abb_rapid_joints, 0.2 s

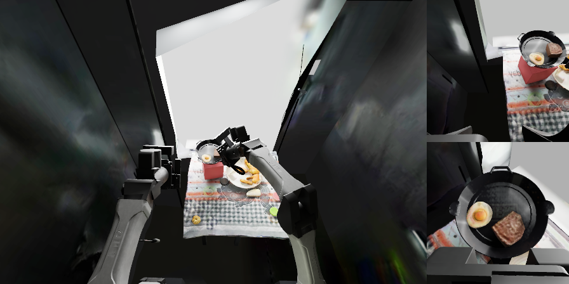R joints 25 130 125 -45 -15 -20, 499 15 152, 45 49 -74, 76 -65 3, 18. L joints -1 72 72 -41 1 1, 336 244 247, 75 -2 -66, -4 -100 -1, 74. Camera -47 64 853, 70 1 -72, 2 -100 0
T_ROB_R: MoveAbsJ [24.8,130.3,124.9,-44.8,-15.0,-20.1], vmax, fine, tool0;
T_ROB_R: g_MoveTo 18.0;
T_ROB_L: MoveAbsJ [-1.0,71.6,71.9,-41.4,0.8,1.1], vmax, fine, tool0;
T_ROB_L: g_MoveTo 74.0;

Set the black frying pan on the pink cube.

T_ROB_R: MoveAbsJ [24.7,130.7,120.8,-42.7,-15.2,-19.4], vmax, fine, tool0;
T_ROB_R: g_MoveTo 0.0;
